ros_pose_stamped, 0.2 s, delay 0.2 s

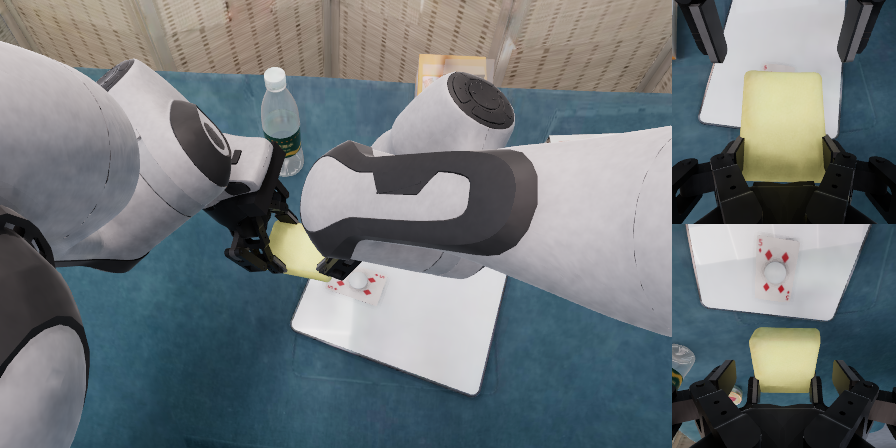R 462 62 156, 4 41 -91, -99 11 1, 85. L 469 131 115, -5 -49 -87, -99 10 0, 62. Camera 90 18 832, 50 5 -86, 10 -99 0
right_pose: {position: {x: 0.4615, y: 0.0616, z: 0.1556}, orientation: {x: -0.652, y: 0.728, z: 0.143, w: 0.153}}
right_gripper: {position: 0.0850}
left_pose: {position: {x: 0.4685, y: 0.1309, z: 0.1154}, orientation: {x: 0.647, y: -0.719, z: 0.171, w: 0.190}}
left_gripper: {position: 0.0618}

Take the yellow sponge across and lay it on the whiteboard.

right_pose: {position: {x: 0.4633, y: 0.0752, z: 0.1346}, orientation: {x: -0.652, y: 0.728, z: 0.144, w: 0.154}}
right_gripper: {position: 0.0846}
left_pose: {position: {x: 0.4683, y: 0.1307, z: 0.1151}, orientation: {x: 0.646, y: -0.719, z: 0.170, w: 0.190}}
left_gripper: {position: 0.0218}
